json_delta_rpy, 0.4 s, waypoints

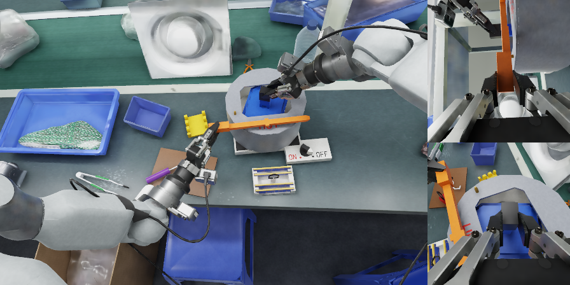R 622 16 180, 16 69 -71, 97 -23 -1, 22. L 524 143 163, 89 -47 0, 0 -1 -100, 20. Camera 141 34 850, 44 15 -89, 8 -99 -12

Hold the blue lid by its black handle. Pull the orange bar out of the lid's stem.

{"right": {"position": {"x": 8.7, "y": -2.8, "z": -0.1}, "rotation": {"roll": -0.2, "pitch": -0.7, "yaw": 12.9}, "grip": 0.00}, "left": {"position": {"x": 1.0, "y": 0.1, "z": -8.4}, "rotation": {"roll": 0.1, "pitch": 0.1, "yaw": 0.1}, "grip": 0.00}}
